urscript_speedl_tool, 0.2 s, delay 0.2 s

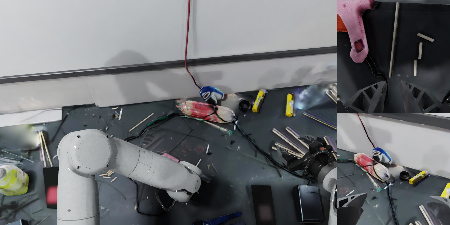R 415 918 312, -32 57 76, 91 -5 42, 79. L 59 1125 181, -1 100 1, 89 1 -46, 16. Camera 1187, 2 91 42, 100 -2 0

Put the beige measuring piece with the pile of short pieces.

speedl(in_tool([0.000, 0.000, 0.000, 0.00, 0.00, 0.00]), a=5) # right
rq_move(0) # right
speedl(in_tool([-0.001, -0.001, 0.041, 0.02, 0.01, -0.01]), a=5) # left
rq_move(200) # left
